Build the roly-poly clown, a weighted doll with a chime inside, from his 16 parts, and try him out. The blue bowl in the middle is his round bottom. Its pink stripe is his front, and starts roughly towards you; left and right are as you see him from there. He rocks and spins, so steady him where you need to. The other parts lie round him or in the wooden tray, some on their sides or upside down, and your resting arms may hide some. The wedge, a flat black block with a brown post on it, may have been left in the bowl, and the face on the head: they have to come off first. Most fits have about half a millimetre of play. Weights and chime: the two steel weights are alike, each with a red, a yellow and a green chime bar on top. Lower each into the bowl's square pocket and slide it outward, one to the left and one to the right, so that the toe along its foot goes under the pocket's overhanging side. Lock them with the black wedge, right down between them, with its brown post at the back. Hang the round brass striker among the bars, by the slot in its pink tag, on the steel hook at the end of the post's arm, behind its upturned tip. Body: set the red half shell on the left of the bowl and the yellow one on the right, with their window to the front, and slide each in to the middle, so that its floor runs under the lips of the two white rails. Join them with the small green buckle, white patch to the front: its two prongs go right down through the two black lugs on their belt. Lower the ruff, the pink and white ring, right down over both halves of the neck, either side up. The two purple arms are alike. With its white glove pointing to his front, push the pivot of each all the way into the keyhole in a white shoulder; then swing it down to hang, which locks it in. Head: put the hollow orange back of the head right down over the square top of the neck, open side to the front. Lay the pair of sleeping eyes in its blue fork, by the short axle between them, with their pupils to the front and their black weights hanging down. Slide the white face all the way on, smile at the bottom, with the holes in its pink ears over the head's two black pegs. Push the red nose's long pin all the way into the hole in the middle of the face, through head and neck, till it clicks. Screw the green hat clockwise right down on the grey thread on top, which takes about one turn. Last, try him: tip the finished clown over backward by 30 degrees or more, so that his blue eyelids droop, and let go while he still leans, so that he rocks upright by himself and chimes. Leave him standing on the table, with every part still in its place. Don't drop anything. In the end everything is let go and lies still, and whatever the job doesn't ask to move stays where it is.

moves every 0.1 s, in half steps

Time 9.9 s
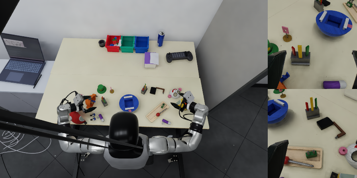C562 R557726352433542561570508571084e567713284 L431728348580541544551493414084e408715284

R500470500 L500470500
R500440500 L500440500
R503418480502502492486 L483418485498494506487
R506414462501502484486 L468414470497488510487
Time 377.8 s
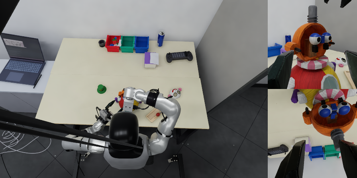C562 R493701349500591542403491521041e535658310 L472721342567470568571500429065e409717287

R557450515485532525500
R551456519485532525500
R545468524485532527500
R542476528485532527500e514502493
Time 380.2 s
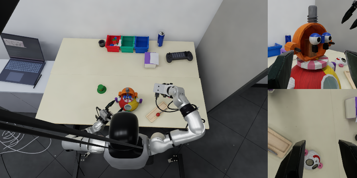C562 R535713362470578554523451584041e563673293 L472721342567470568571500429065e409717287

R508540504503542514500
R508540504503542514500
R508538504503542512500
R508538504503542512500
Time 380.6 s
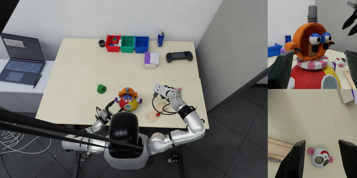C562 R538719363480574564549451572041e564675293 L472721342567470568571500429065e409717287

R506536506505542514500
R504534506505542514500
R504530506505542514500
R504530506505540514500
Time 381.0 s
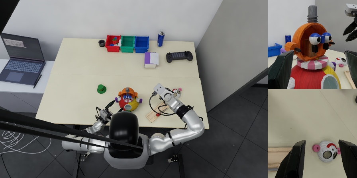C562 R540725364493571570570454555041e563675295 L472721342567470568571500429065e409717287

R504530506507540514500
R498518504505526510500
R498516504505522510500
R500518504504524508500
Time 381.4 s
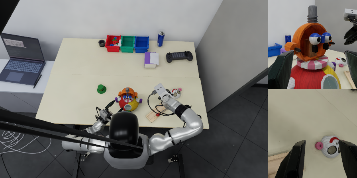C562 R542729365502569572582457539041e563676298 L472721342567470568571500429065e409717287

R500520504504524508500
R498512502502516506500
R500512500502514506500
R500516500502516506500e501518510
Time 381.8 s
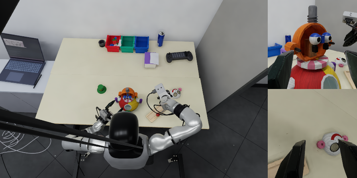C562 R542731365508568573587460528041e562677300 L472721342567470568571500429065e409717287

R502520502502520506500e501520514
R496510506504518508500
R493496510506510506500
R494498504504504504500
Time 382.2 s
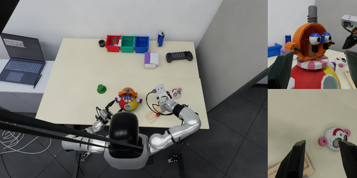C562 R543734365513567573591462519041e562680302 L472721342567470568571500429065e409717287

R494500502
R494502500
R494500500
R494500500
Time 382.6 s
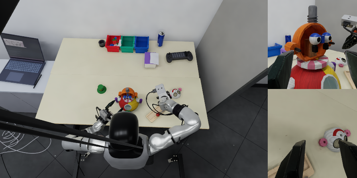C562 R543734366513567573591463518041e562680302 L472721342567470568571500429065e409717287

R494500500
R496502498
hold
hold
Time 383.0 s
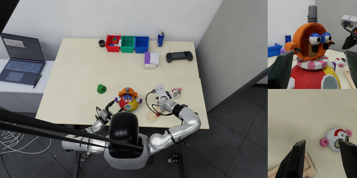C562 R542734365512567573591463519041e562680302 L472721342567470568571500429065e409717287

hold
R504510504502516504500
R510520505505532510500
R510528507505542514500
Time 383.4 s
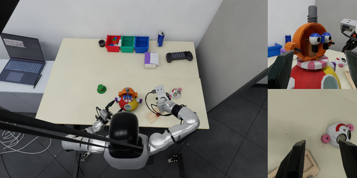C562 R544740364520569570593465508041e562685304 L472721342567470568571500429065e409717287

R511512515511544515500
R504488528519542515500
R512482529521544513500
R515496521517544513500
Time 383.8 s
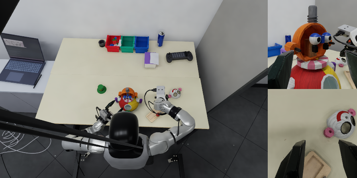C562 R544743366532567567595473482041e562700306 L472721342567470568571500429065e409717287

R517508515513544513500
R517518509511544513500
R516522507509546514500
R518524507509546514500e476550509
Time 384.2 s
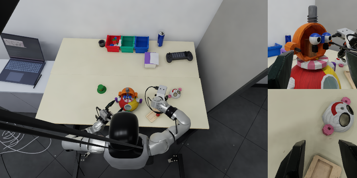C562 R546748367543568559588482456041e558707308 L472721342567470568571500429065e409717287

R520524507509546514500e472554506
R523518511511544511500
R525510515513544509500
R519506509508528506500
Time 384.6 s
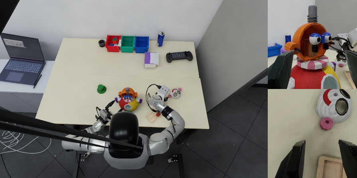C562 R548753368552570549575491434041e553715310 L472721342567470568571500429065e409717287

R516508507508524504500
R514510505506522504500e478528501
R512512507506524506500e474532501
R512502507506518502500
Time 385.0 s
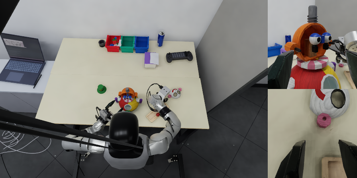C562 R550757369555572543565496424041e549720310 L472721342567470568571500429065e409717287

R515498509506516500500
R510504507506516502500
R508506508506518504500
R507500510506514502500
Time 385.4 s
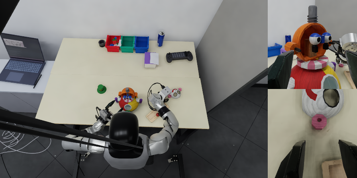C562 R552759368558573536555498417041e547721311 L472721342567470568571500429065e409717287

R503494510506506500500e488508503
R500490508e492508498
R500488508504496496500
R500490506504496496500
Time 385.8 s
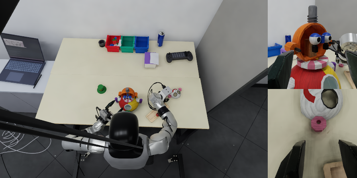C562 R553759369559573536553500415041e546722311 L472721342567470568571500429065e409717287

R496492506
R494492506
R498496504
R498496502
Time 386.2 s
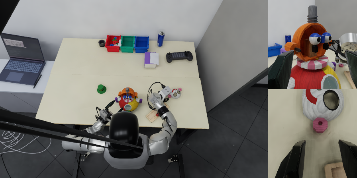C562 R552758370559572537554500416041e545722311 L472721342567470568571500429065e409717287

hold
hold
hold
hold
R514514507
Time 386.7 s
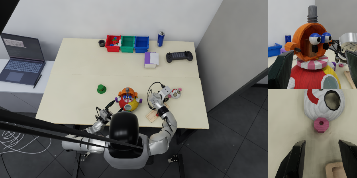C562 R552758370559571538554500416041e545722311 L472721342567470568571500429065e409717287

R525526513
R525524511
R519522509502500500500
R517520511
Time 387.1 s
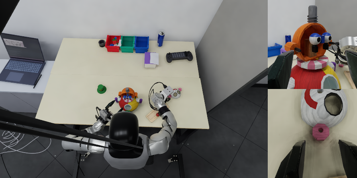C562 R556762372559571538554501416041e545722311 L472721342567470568571500429065e409717287

R517520509
R512516505
R510512505
R508512508
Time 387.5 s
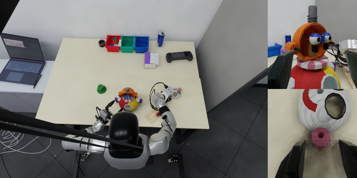C562 R558765373559571539554501416041e544722312 L472721342567470568571500429065e409717287

R510512507
R510512507
R510512505
R504508502
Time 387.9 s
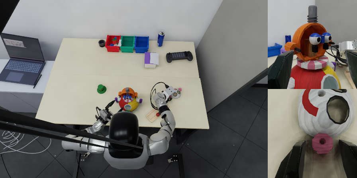C562 R560766374559571539554501416041e543722313 L472721342567470568571500429065e409717287

R502506500
R500504498
R500504498
R498506498
R498506498
R500504498
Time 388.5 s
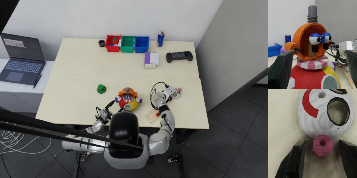C562 R560766375559571539554501416041e543722313 L472721342567470568571500429065e409717287

R498504498
R498504498
R498504498
R498504498
R500504498
R500504498
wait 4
R498504498
R496504496
R496504496
R496506496
R498506496498498502460
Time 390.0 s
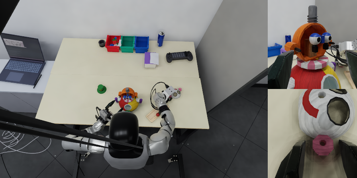C562 R560766374560570539554501416033e543722313 L472721342567470568571500429065e409717287

R496506498498498502460
R494504500498498502475
R494504498498498502478
R494504498500498502477
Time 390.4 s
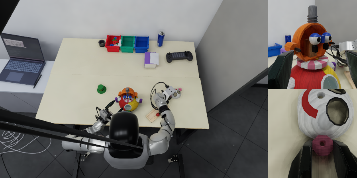C562 R560766374560570539554501416024e543722313 L472721342567470568571500429065e409717287

R496504498500498502477
R496486498
R496470498
R500454500
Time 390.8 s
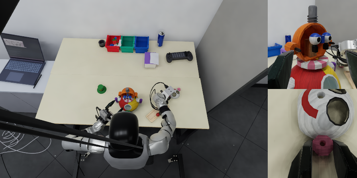C562 R558765374557572539556500417024e544722312 L472721342567470568571500429065e409717287

R508440504
R510452505504504498490
R506464508506504498490e500498502
R508476508506506498490e496502502
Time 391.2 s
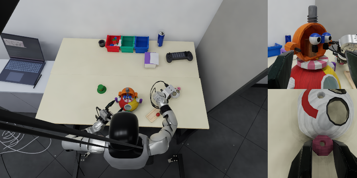C562 R558761373556573538556500417024e546721312 L472721342567470568571500429065e409717287

R514478507506506496490
R518478505506504496490
R516480505506504496490
R508484508506502498490
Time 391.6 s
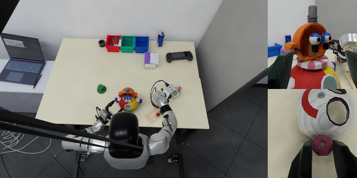C562 R559760374557572539556501417024e546721312 L472721342567470568571500429065e409717287

R506490504
R504492502
R502496502
hold
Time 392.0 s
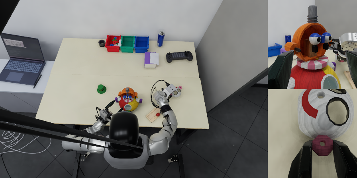C562 R559759374558571539555501416024e546721312 L472721342567470568571500429065e409716287

hold
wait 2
R502474496508494494490 L486488509492508496500
R504448494517486489490 L475474515484518493500
R500428492527478485490 L463466518473524487500
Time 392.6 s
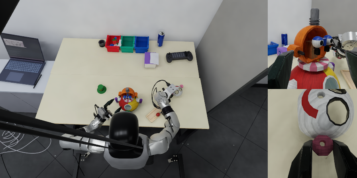C562 R561753373559566546559504419024e550721309 L470718343572473564565496424065e407711288

R494420492531474484490 L461466518467526484500
R490422493533472484490 L463472516465526482500
R488426493533472484490 L467478514465526482500
R485432491533472484490 L471486512465528484500
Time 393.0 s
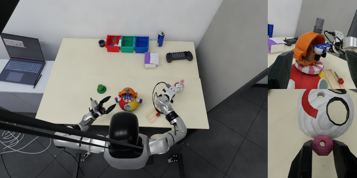C562 R561741371557549566572510431024e557719301 L464713345581478555550475417065e405700289

R485434491533472484490 L473488511467528486500
R483438489533472484490 L473494511467528486500
R483442489533472484490 L474500509467528486500
R483444487533472482490 L478520509467528488500
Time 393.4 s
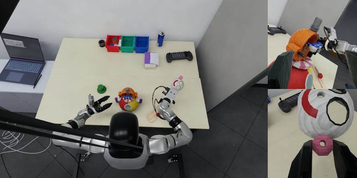C562 R558731369548530583583514447024e562717293 L461713345588481543530454417065e405697291

R483446487533472480490e516498455 L482536509469528488500
R481448485531474480490e512500457 L490558509471524490500
R483450485531474480490 L495570510475520491500
R487462491523482487490 L496552508486512497500e513556509
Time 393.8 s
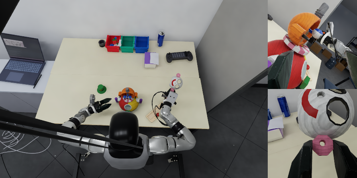C562 R555724367536510593592512463024e565716286 L460723346592479532513438423065e407704294

R487466489523482485490 L494530504494504502500e506536496
R483466485525480481490 L492502504
R481464479527476477490 L494490508506500504500
R479460479529474474490 L496494508
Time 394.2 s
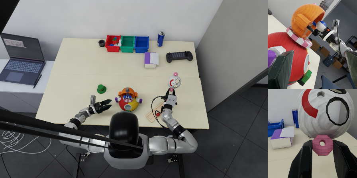C562 R552718365524493597597505477024e566715282 L460726346593481531513437424065e408708294

R477462477529474474490 L496496506
R479466477527476473490 L496494506e502514492
R477470475526476471490 L496496504e501516490
R477472475524478469490 L496498504
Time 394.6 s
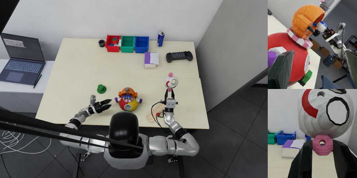C562 R548712361506474596599491492024e567714278 L460725346593481531513438423065e408710293

R475476473524478469490 L498496504
R475478473522478467490
R473484473520480467490
R473486473520482465490
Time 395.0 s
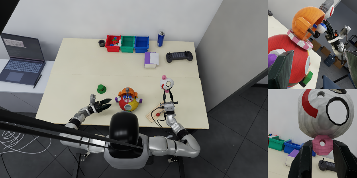C562 R542707357486461591596472503024e567712277 L460725347593481531513438423065e408710293

R471490474518484463490 Le503518488
R471492474518484463490 Le503518488
R469496474516486461490
R467498476514488461490
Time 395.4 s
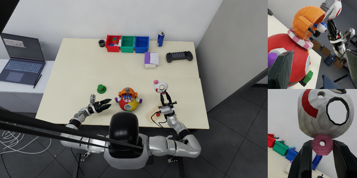C562 R536705353467456583586450508024e568711276 L460725346593482531513438423065e408712292

R465502476512490459490
R465504478512490461490e501494490
R461508478512492459490e501496488
R459512480512494459490
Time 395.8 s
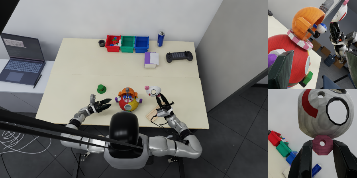C562 R528705349450459576570429508024e568709275 L460725347593481531513438423065e408712292

R455516480510496457490 Le504516492
R453520483508498458490 Le503516490
R447526485506502456490
R445528485506502456490
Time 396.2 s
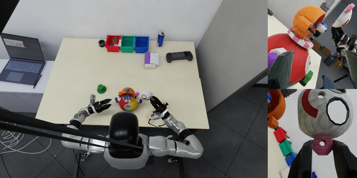C562 R518707345438469572548413504024e569708275 L460725346593481531513438423065e409714291

R439536487504504456490
R435544487502506456490
R437546491500508462490
R446546493498508468490
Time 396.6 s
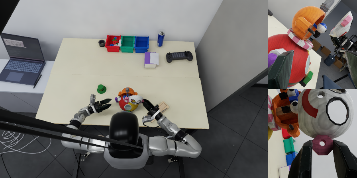C562 R506713344433483572525403500024e568711276 L460725347593481531513438423065e409714291

R456542492497508474490
R470534494495506480490
R476530493495504484490 Le504512494
R478526495495504488490 Le504512494
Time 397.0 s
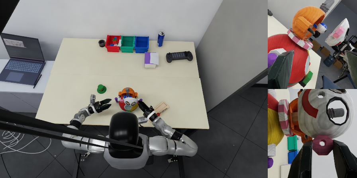C562 R500717343433491574512401499024e565717278 L460725346593481531513438423065e409715290

R480524493495504490490e482532495
R484520493496502492490e483528491
R486518495496502494490
R488518495496502494490
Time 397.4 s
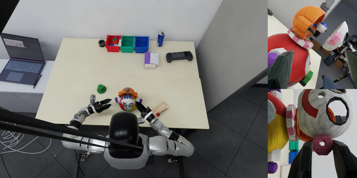C562 R496719343433494574507400499024e562722278 L460725346593481531513438423065e409715290

R486518495496502494490
R486518495496502494490
R490512493
R496510492
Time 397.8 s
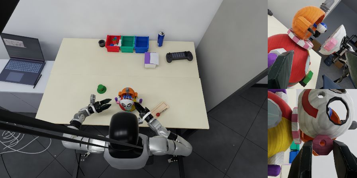C562 R495721343434497575503400498024e561724279 L460725347593481531513438423065e409715290

R498508494
R500506494
R500506494494500502490
R500506494
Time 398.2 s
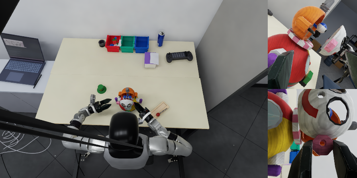C562 R494721342434497575503400499024e561724279 L460725347593481531513438423065e409715290

R500506496
R500504498
hold
hold
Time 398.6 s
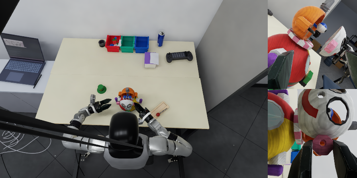C562 R494722342434498575503400500024e561724279 L460725346593481531513438423065e409716290

hold
R503502510
R505502520
R505500522
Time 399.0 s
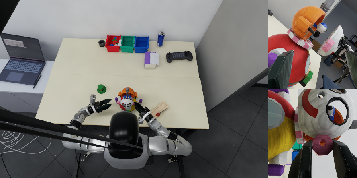C562 R495722344434498575503400501024e561724280 L460725346593481531513438423065e409716290

R507498520502502498490
R507498518
R505500520
R505500516
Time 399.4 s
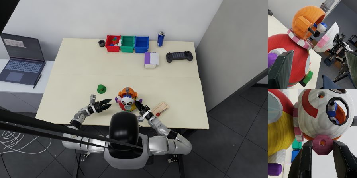C562 R495722346434499575503400501024e561724281 L460725346593481531513438423065e409716290

R505498516
R503498518
R503496516
R503498510
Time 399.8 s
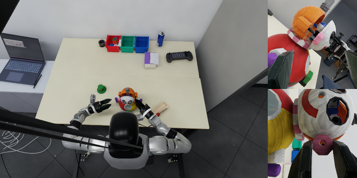C562 R496723348434499575503400501024e561724283 L460725346593481531513438423065e409716290

R502498506e496506496
R502496506
R504496504
R504496504
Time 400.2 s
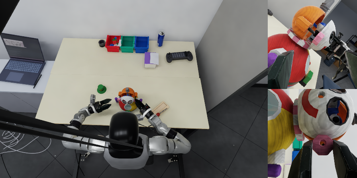C562 R495723348434499575503400501024e560725282 L460725346593481531513438423065e409716290

R502496504
R502498504
hold
hold
